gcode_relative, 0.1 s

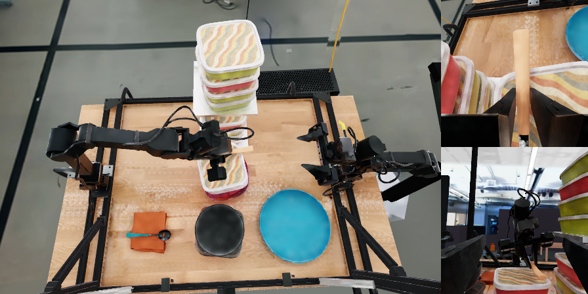R 3 -235 289, 0 94 35, 100 0 1, 80. L 46 -22 198, 21 -68 -70, -98 -10 -19, 14. Camera -256 16 968, 38 -2 -92, -4 -100 0

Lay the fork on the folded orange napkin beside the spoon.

T2 G91 G1 X-11.0 Y10.4 Z0.0 A0.1 B-0.1 C-0.1 S0.0
